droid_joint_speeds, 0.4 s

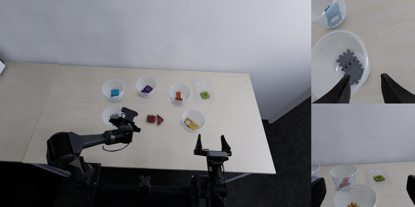R joints 3 0 -1 6 8 -3, 183 -288 244, 100 7 0, 7 -100 -3, 100. L joints -57 90 -47 49 54 -74, 268 141 134, 60 22 -76, -12 -92 -36, 37. Camera -129 -45 1052, 50 3 -87, 10 -99 2

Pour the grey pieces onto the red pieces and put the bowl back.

[0.00, 0.00, 0.00, 0.00, 0.00, 0.00, 0.00, 0.09, 0.11, 0.03, 0.13, -0.12, -0.10, 0.63]
